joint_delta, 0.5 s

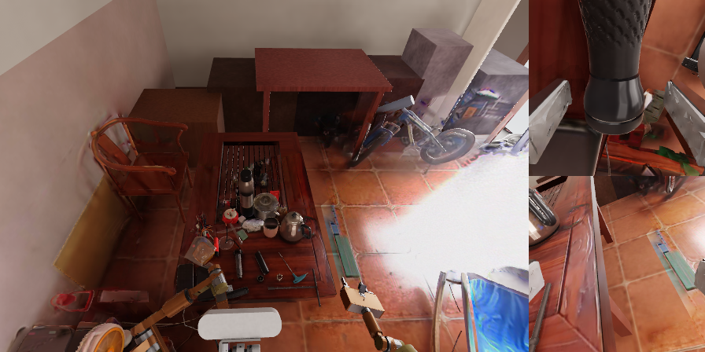R joints 106 -92 -57 -116 32 35 -2, 429 -470 102, 92 0 -39, -14 -94 -31, 84. L joints 14 92 -47 -85 -29 112 7, 412 120 25, -1 -1 -100, -96 -28 1, 52. Camera -40 -24 1272, 70 -5 -71, -4 -100 3

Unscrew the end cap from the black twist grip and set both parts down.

R503503502501500503501500 L503500504506503492503498
